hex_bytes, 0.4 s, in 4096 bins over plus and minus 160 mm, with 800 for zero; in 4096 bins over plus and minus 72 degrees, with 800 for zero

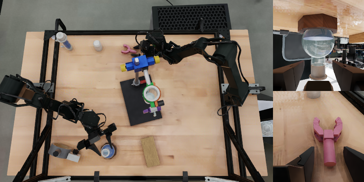R -17 937 418, -83 50 23, 27 -1 96, 37. L -142 868 -76, 46 34 -82, 87 0 49, 51. Camera 949, -1 98 21, 100 1 0

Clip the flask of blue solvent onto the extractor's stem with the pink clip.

7F88068157FB7FF7FB8908287FA8548008008005B1
